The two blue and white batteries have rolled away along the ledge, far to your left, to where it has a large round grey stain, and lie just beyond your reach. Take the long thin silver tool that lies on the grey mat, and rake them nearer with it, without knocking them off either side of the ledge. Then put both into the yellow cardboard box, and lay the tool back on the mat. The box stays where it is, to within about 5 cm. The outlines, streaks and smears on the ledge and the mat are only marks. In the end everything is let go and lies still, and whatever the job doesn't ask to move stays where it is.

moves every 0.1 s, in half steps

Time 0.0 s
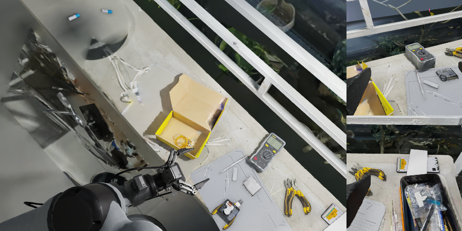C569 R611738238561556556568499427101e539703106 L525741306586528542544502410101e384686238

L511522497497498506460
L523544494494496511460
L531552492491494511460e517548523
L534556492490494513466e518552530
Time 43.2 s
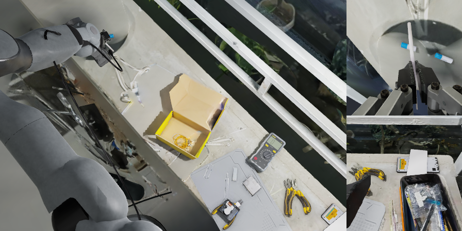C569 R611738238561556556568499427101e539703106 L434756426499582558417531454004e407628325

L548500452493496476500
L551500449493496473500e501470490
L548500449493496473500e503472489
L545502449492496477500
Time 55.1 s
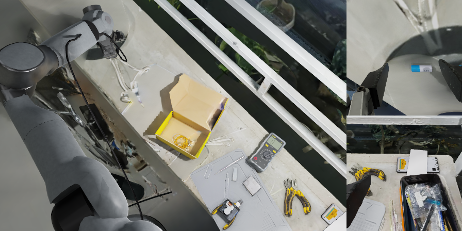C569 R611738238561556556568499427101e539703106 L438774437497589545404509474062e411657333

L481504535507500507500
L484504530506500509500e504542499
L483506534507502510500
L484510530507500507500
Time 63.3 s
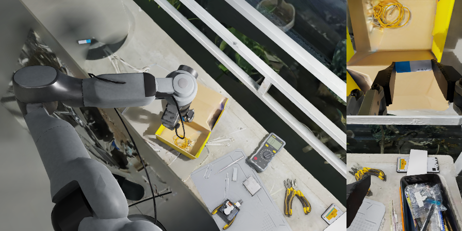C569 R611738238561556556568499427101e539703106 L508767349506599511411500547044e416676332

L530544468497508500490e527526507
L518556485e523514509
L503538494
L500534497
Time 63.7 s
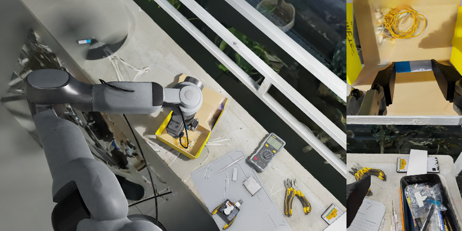C569 R611738238561556556568499427101e539703106 L511775346506599511413500549044e420681333

L501538504
L500542500e510502504
L497528497e508492509
L497520506
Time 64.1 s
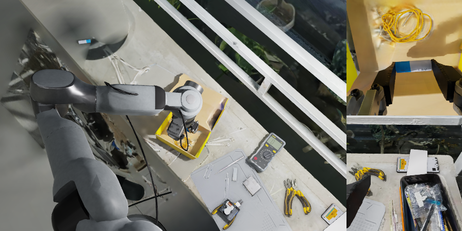C569 R611738238561556556568499427101e539703106 L511782346506599510413500549044e421682333

L500518506
L499518501
L500516500
L499516499
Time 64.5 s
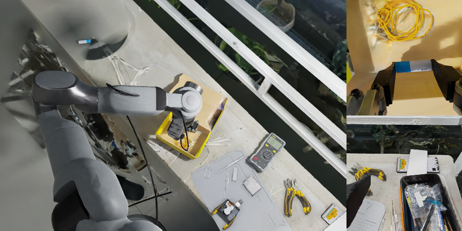C569 R611738238561556556568499427101e539703106 L512785347506599511413500549044e422683333

L499518499e507492507
L499518499e508490509
L496508504499500501516
L499502504500500500516
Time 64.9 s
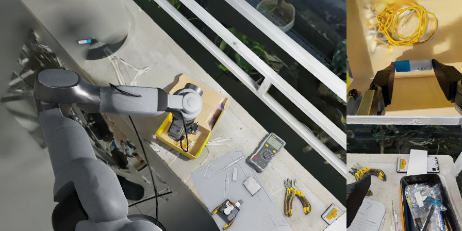C569 R611738238561556556568499427101e539703106 L512787347506599510413500549051e423682334

L499500504500500500512
hold
hold
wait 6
L499470501
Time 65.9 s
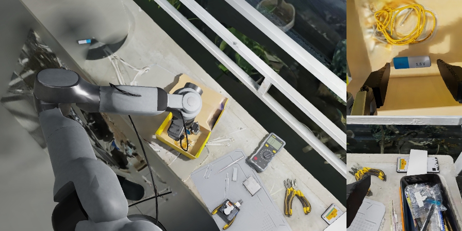C569 R611738238561556556568499427101e539703106 L511787347505599509413500549058e423681334

L499440501
L501414507
L503404508
L487418524504498499510
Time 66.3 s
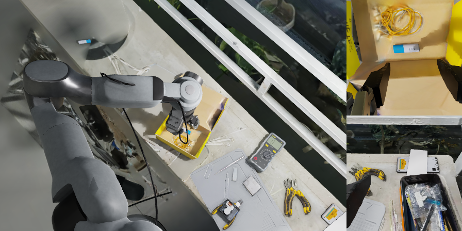C569 R611738238561556556568499427101e539703106 L510771348505599509412500548060e420673335

L473438535507494499510
L457468542507492499507
L453486544507492499500
L446496545507492501500
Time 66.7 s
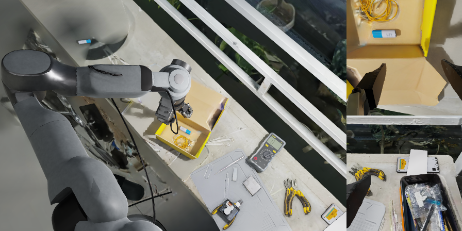C569 R611738238561556556568499427101e539703106 L502764357506599514410499544068e414660334

L447498546507492499500
L445500546507490499500
L440502545507490501500
L442502544506492503500
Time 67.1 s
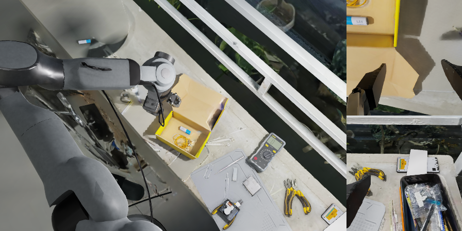C569 R611738238561556556568499427101e539703106 L492764366507598519407499538068e410648332

L442502546504490501500
L443502548506490500500
L442504546507490501500
L442504544507490501500
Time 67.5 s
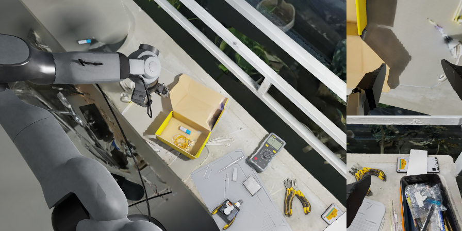C569 R611738238561556556568499427101e539703106 L481764376506597524405498531068e408639330

L442504544506492500500
L440504545506492500500
L438506545507490501500
L439506544507490501500
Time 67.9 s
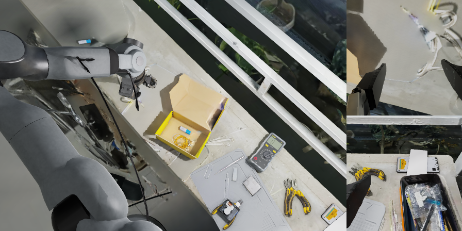C569 R611738238561556556568499427101e539703106 L470764385505596529403498525068e408633328

L440506542506490500500
L440506545506490500500
L439508544507490501500
L439508544507490501500e510482501
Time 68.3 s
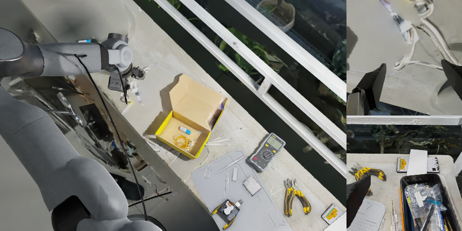C569 R611738238561556556568499427101e539703106 L459765394504594533402498518068e408630327

L440508542506492500500e511484503
L440506545507492501500
L440504545507490501500
L440506542506490500500
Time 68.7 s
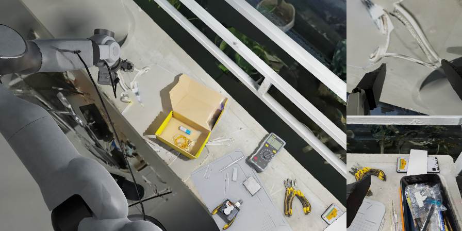C569 R611738238561556556568499427101e539703106 L448766403502593537401498512068e409628328

L440506545506490500500
L439508544507490501500
L443508542506490500500
L443510539506492500500
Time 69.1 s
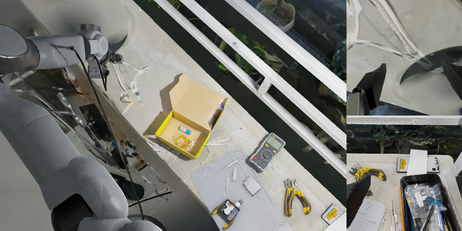C569 R611738238561556556568499427101e539703106 L437767412500591542400498505068e409630328

L442508544506492500500
L440510542506490500500
L440508542506490500500
L440508542506490500500
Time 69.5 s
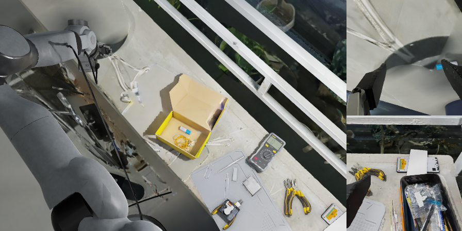C569 R611738238561556556568499427101e539703106 L426768421498589546400499499068e410633329

L440506542506490500500
L440508542506490500500e508520511
L440508542507490501500
L445510544507492501500
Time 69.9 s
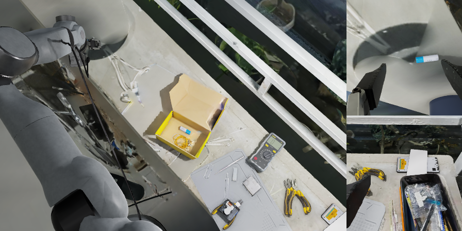C569 R611738238561556556568499427101e539703106 L414770430495587549400499492068e411637331

L452512545507492499500
L469508528504494499500
L477516525
L482524527503498500500
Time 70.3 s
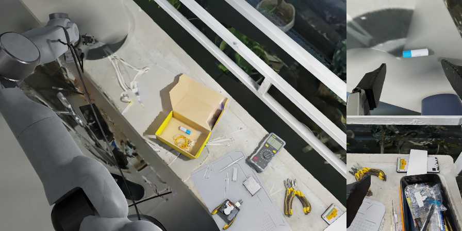C569 R611738238561556556568499427101e539703106 L408773436494586551401500489068e410644332

L483524525
L491514520
L496512518
L499514516
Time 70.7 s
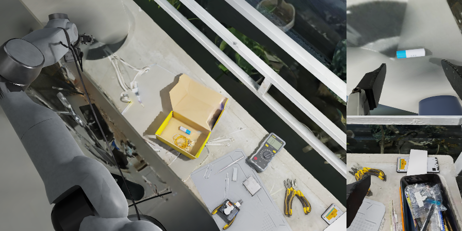C569 R611738238561556556568499427101e539703106 L405776439493585552401500488068e411651333

L500514511
L500512511
L501512510
L501512510
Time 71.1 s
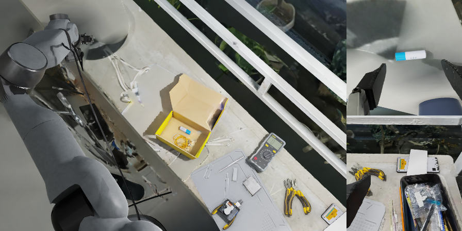C569 R611738238561556556568499427101e539703106 L405779441494585552401500488068e411656333

L501512510
L501508507
L503504503
L504500501
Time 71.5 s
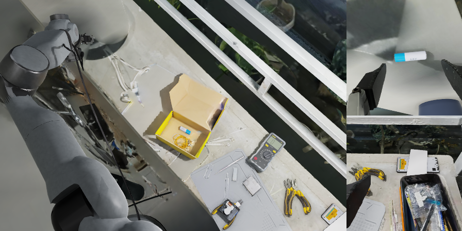C569 R611738238561556556568499427101e539703106 L404780442494585552401500488068e411658333

L504500501
L504502501
hold
hold
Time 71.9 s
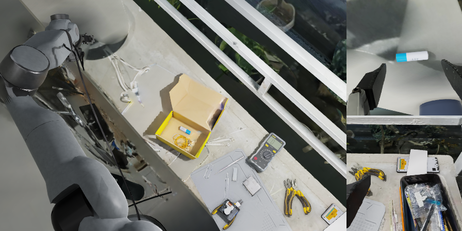C569 R611738238561556556568499427101e539703106 L405780442494585552401500488068e412659333

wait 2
L499512507500496500500
L499524513
L500526514501496499500
L499516516
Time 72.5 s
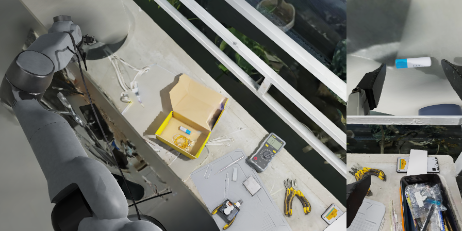C569 R611738238561556556568499427101e539703106 L405785444493585552401500486068e413665333

L497510514
L497510511
L499510510
L499510510
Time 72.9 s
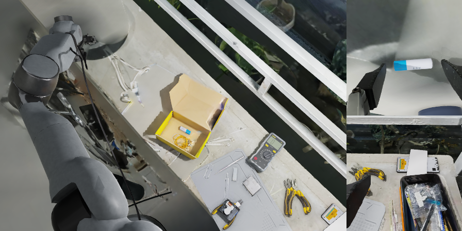C569 R611738238561556556568499427101e539703106 L404787446493585552401500486068e415670334

L500512508
L499508507
L500502503500498500492
L499498501500498500492
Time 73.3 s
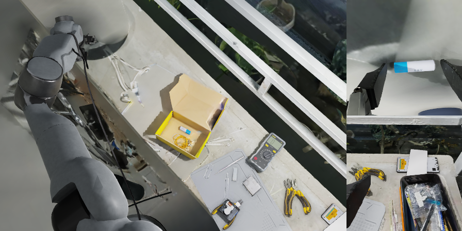C569 R611738238561556556568499427101e539703106 L404788447492585552401500485064e417673334

L500500500500500500484
L500500500500500500484
L500500500500500500484
L500500500500500500484
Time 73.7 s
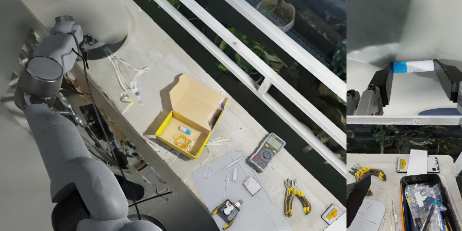C569 R611738238561556556568499427101e539703106 L404788447492585552401500485049e417673334

L500500500500500500484
L500500500500500500492
L500500500500500500492
L500500500500500500492
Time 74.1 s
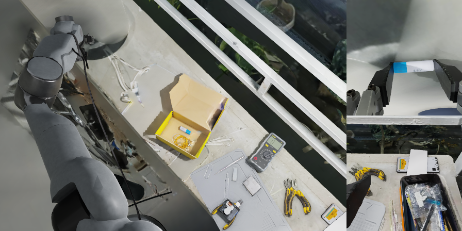C569 R611738238561556556568499427101e539703106 L404788447492585552401500485049e416671334

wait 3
L504474482
L510450465
L519448451496506504490
L537466441492510503490
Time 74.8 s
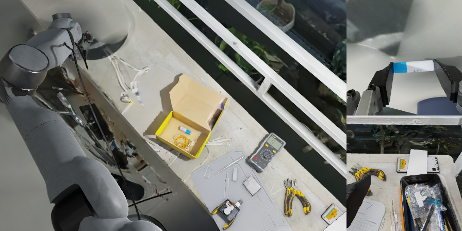C569 R611738238561556556568499427101e539703106 L407778442493585552401501485049e411656333

L547486437490510501490
L547492439492510503490
L550494442493510501490
L551496444493510501490
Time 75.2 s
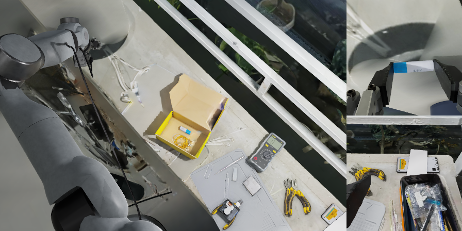C569 R611738238561556556568499427101e539703106 L417775431495587549400499492049e410644332

L548494446492510503490
L550492448493510501490
L551490449494510500490
L551492446493510501490
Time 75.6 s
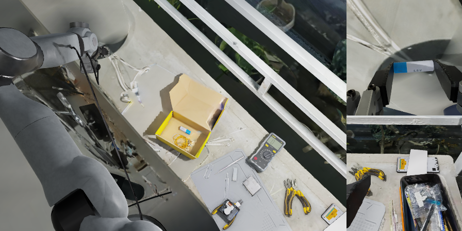C569 R611738238561556556568499427101e539703106 L427773421498589545400498499049e411636331

L550492445493510501490
L553490448493510501490
L554488452493510501490e513468499
L557488452494510500490e514468500
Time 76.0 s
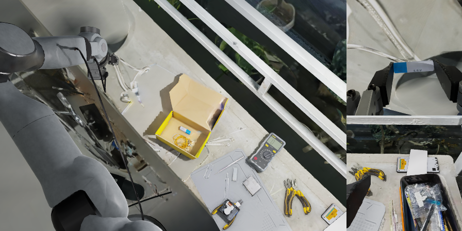C569 R611738238561556556568499427101e539703106 L437771411500591541400497505049e412631330

L551490449493510501490
L551492446493508501490
L551488449494508500490
L554488449494510500490
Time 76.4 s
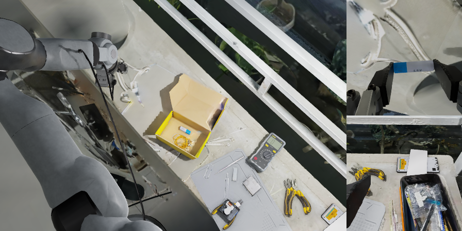C569 R611738238561556556568499427101e539703106 L447769400501593537401496511049e413626330

L554488452494510500490
L555490451494510500490
L554490452493510501490
L555490451493510501490
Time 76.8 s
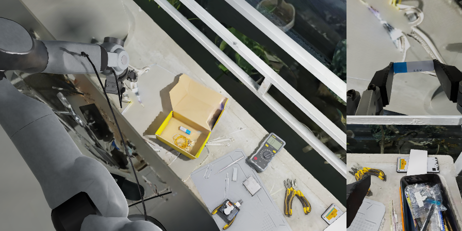C569 R611738238561556556568499427101e539703106 L457767390502595532402496518049e413625329

L557490452494510500490e507492501
L555492448493510499490e508494503
L551494449493510501490
L551494449493510501490
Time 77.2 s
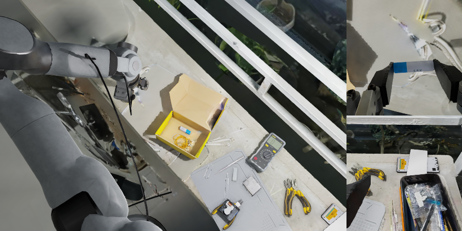C569 R611738238561556556568499427101e539703106 L467765381503596528403496525049e414625330

L555496448494510500490
L553498448494510500490
L554500446493510499490
L554500449494510500490
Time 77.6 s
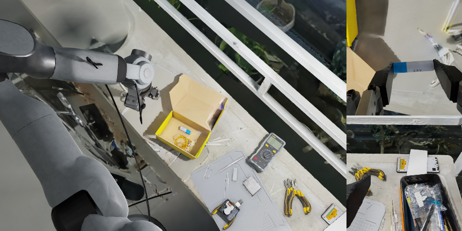C569 R611738238561556556568499427101e539703106 L478765371505597524405497531049e413629331

L554500449493510501490
L557500447492510500490
L557498449493508499490
L555500448494508500490e497560508
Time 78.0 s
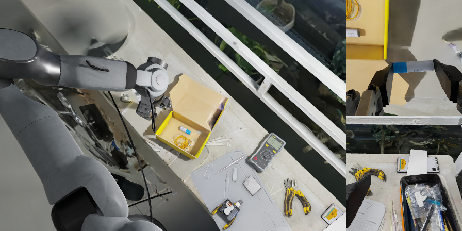C569 R611738238561556556568499427101e539703106 L488765361505598519407497537049e412641332

L555500448494510500490
L555500448493510499490
L557500449493510499490
L558498451494508497490
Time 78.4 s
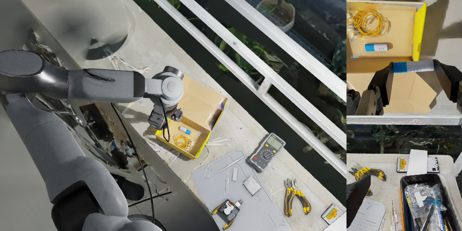C569 R611738238561556556568499427101e539703106 L498765350504599514410498543049e411661332

L561504454494510497490e520602494
L558514456493512499490
L544538468494506500490
L528554483
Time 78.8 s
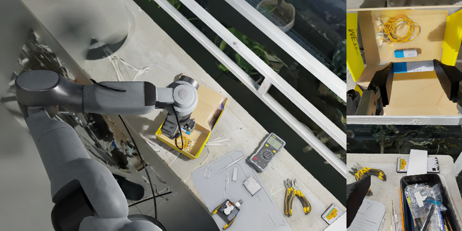C569 R611738238561556556568499427101e539703106 L508770343506599511412500548049e416679331

L510538490e516506507
L503534497e510486513
L499538507
L497542503
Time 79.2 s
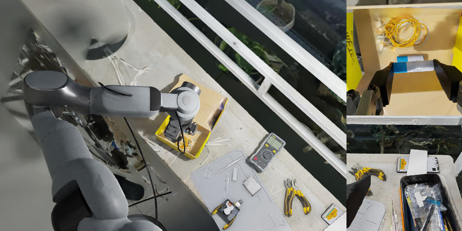C569 R611738238561556556568499427101e539703106 L509778343506599510413500548049e418681332

L499530499
L497524500
L499524499e506492506
L497522497e506488509
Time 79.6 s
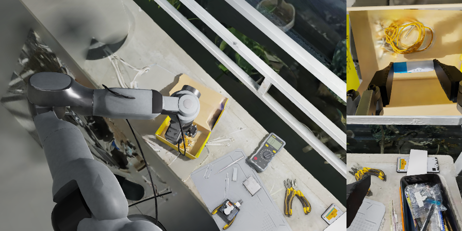C569 R611738238561556556568499427101e539703106 L510783342506599510412500548049e419683332

L496516504
L499514504
L499516501
L500518500
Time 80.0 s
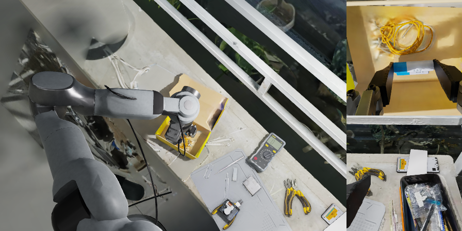C569 R611738238561556556568499427101e539703106 L510785343506599510412500548049e420683332

L499512499
L497508500500500500516e501492504
L496506501500500500516e501490504
L496502504501500501512
